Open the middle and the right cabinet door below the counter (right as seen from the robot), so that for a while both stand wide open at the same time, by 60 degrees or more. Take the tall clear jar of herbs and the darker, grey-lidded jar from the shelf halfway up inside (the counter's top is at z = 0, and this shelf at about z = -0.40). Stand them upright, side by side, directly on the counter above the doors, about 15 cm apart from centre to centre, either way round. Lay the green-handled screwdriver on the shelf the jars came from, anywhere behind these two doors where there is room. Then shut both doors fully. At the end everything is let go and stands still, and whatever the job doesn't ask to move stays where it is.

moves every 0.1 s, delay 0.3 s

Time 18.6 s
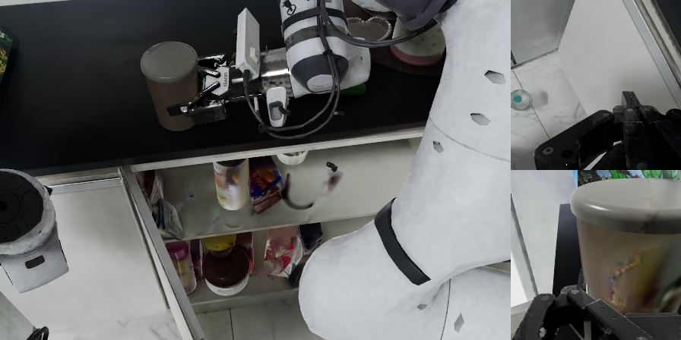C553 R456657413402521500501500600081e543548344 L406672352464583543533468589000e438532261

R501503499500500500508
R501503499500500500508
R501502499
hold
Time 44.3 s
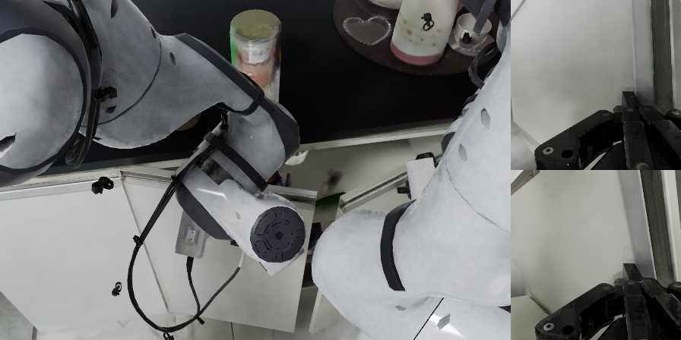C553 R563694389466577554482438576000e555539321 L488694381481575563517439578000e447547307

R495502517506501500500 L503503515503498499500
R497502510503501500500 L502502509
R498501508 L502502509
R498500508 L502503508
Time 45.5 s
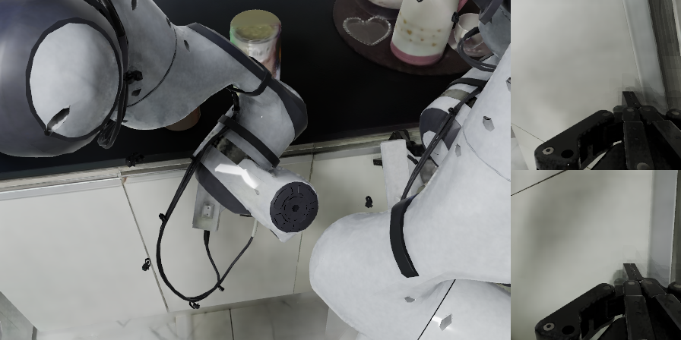C553 R557697406464570562484430569000e560544332 L489697396477571567512434574000e448555316

R498497508 L500499508
R498497508 L500499508
R498497508 L500499508
R498497508 L500499508
R498497508 L500499508
R500496502502500500514 L499498501501500500514
R502495495502500500505 L499497495501500500505
R506491482502500500515 L496492481502500500516
R510488470501500500508 L495488469502500500507
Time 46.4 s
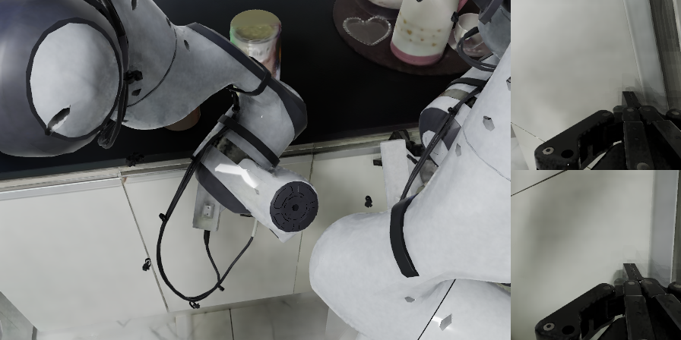C553 R557697406464570562484430570002e560544331 L489697396477571566512434575001e448554316

R511489468500500500539 L491489466501501499540
R511488479501500501530 L487489475501500499530
R511489488500500500540 L483491485500500499540
R510490489500500500540 L483492486500500500540
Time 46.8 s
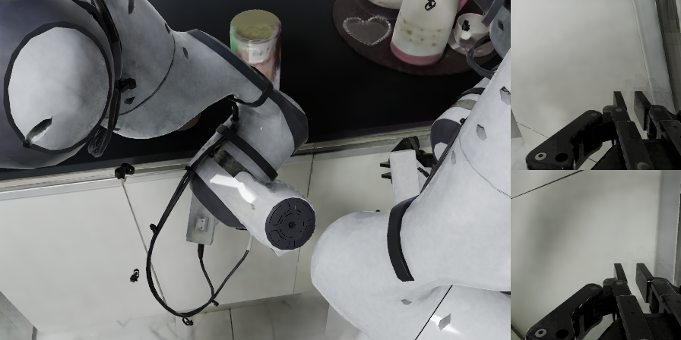C553 R560695398464569563484429569019e559542327 L487695387477570567513434574017e448550311

R507492492500500500540 L489493490500501499540
R505494495500500500540 L493495493500501499540
R502497498500500500534 L498499498500500499534
R500498499500500500525 L500501500500500500526
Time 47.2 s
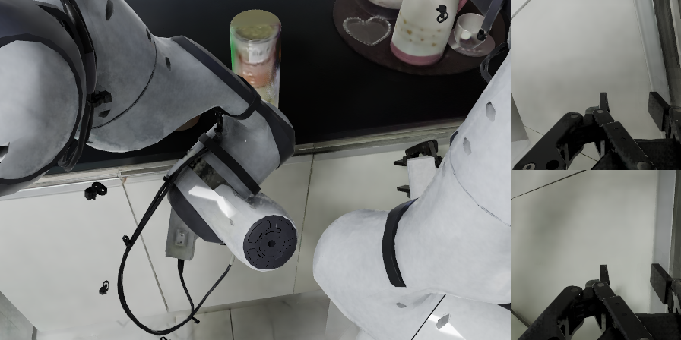C553 R564691392464569563484429569050e557539321 L480691380476570567513434574049e447545303

R499499498500500500516 L503501500500500499517
R500499499500500500506 L502501500500500499508
L502501500
L502501500
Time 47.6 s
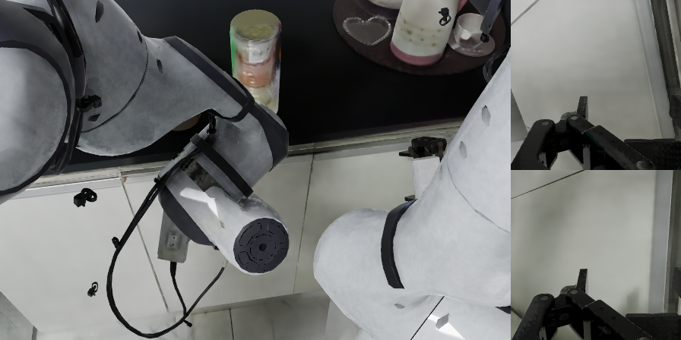C553 R565690392464569563484429569085e556538319 L479689379477570567513434574084e446543301

hold
hold
hold
hold
hold
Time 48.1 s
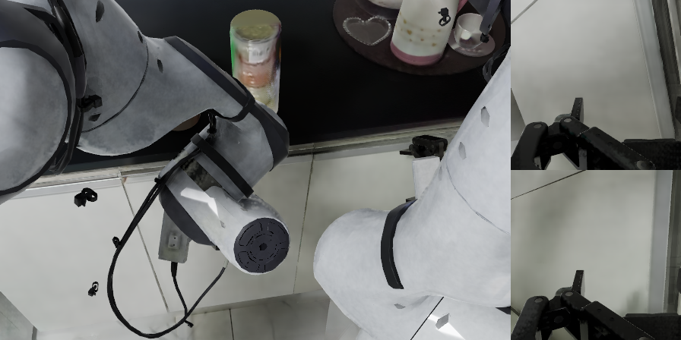C553 R565690392464569563484429569088e556538319 L479690379477570567512434574088e447543301

hold
hold
hold
hold
